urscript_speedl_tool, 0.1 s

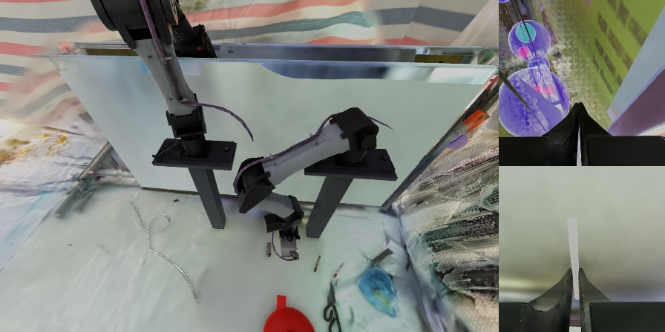R 130 877 388, 1 100 5, -100 1 3, 5. L -121 263 664, 29 90 33, 9 -37 92, 0. Camera 892, -3 76 65, 100 4 0

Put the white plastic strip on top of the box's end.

speedl(in_tool([0.036, 0.004, -0.116, 0.04, -0.03, 0.00]), a=5) # right
rq_move(255) # right
speedl(in_tool([0.000, 0.000, 0.000, 0.00, 0.00, 0.00]), a=5) # left
rq_move(255) # left
